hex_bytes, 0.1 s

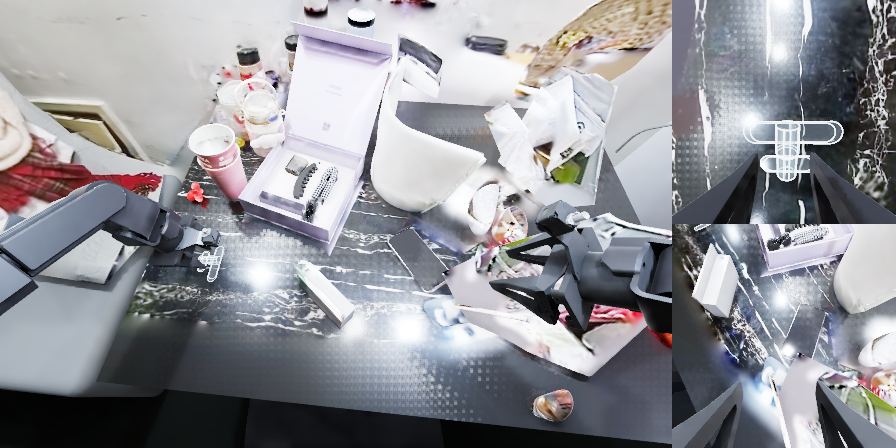R 237 387 150, -50 77 40, 61 -1 79, 56. L -283 588 259, 29 96 3, -10 6 -99, 40. Base. Camera 614, 0 87 50, 100 0 0

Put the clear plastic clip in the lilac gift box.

8008008008008008006E980480080A800800800AC2800800800
